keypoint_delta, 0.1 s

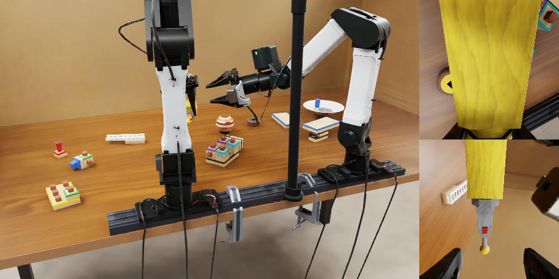R 6 326 1094, -97 24 3, -24 -97 -6, 47. L -61 349 985, 28 96 0, 96 -28 -3, 30. Camera 517, 0 40 92, 100 1 0

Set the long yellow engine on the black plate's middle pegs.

R494505498500498504501507504 L500500500471508501528492499
